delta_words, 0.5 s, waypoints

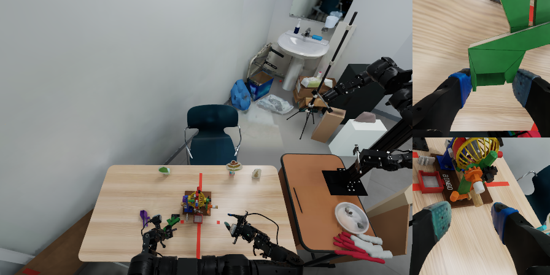R 101 1082 322, -74 32 60, 39 -52 76, 35. L -220 1198 283, 20 93 32, 93 -28 24, 37. Camera 1273, -1 78 62, 100 1 0

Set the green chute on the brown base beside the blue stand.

R left 45 up 4 away 12 tipaway 22 ccw 28 tipright 16 close 1 L right 111 up 36 away 12 tipaway 9 cw 14 tipright 18 close 37
